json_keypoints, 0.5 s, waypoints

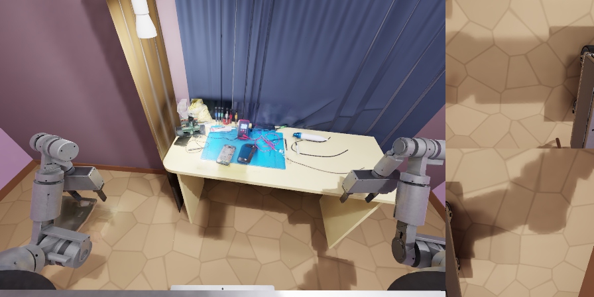R 470 -538 106, 1 -1 -100, 1 -100 1, 96. L 471 532 112, -3 -1 -100, -1 -100 1, 96. Base. Camera 61 -2 803, 71 0 -71, 0 -100 0
{"right": {"points": [469.4, -536.2, 225.6, 469.7, -479.9, 104.8, 470.6, -595.9, 106.4]}, "left": {"points": [474.3, 533.1, 231.6, 470.3, 473.8, 112.3, 470.9, 589.7, 111.0]}, "base": [0.0, 0.0, 0.000]}

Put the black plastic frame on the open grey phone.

{"right": {"points": [469.3, -536.2, 225.5, 469.6, -479.9, 104.7, 470.6, -595.9, 106.3]}, "left": {"points": [474.3, 533.1, 231.5, 470.3, 473.8, 112.2, 471.0, 589.7, 110.9]}, "base": [17.5, 10.3, 0.036]}
